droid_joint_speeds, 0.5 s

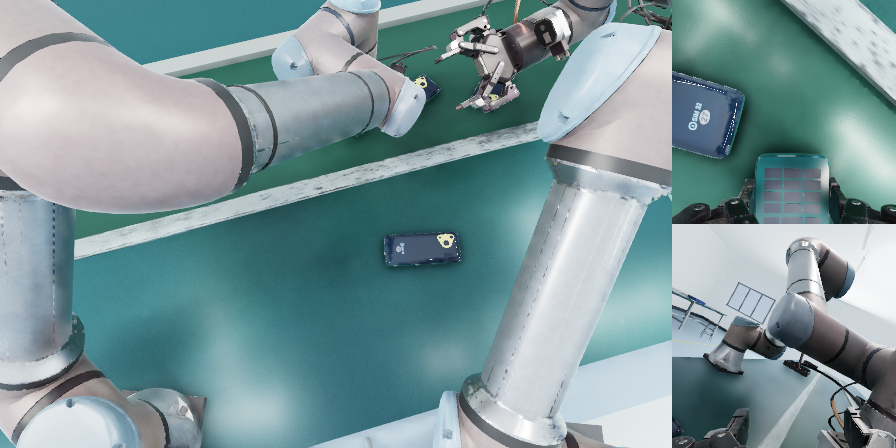R joints 76 -35 55 -19 -49 -28, 573 -125 188, -57 82 0, 72 51 47, 77. L joints 55 -52 90 -127 -91 -96, 626 34 5, -1 0 -100, -88 47 1, 59. Camera 77 -2 765, 38 6 -92, 9 -100 -3

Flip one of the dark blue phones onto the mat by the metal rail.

[0.00, 0.00, 0.00, 0.00, 0.00, 0.00, 0.12, 0.01, -0.54, 0.55, -0.73, -0.26, -0.35, 0.54]
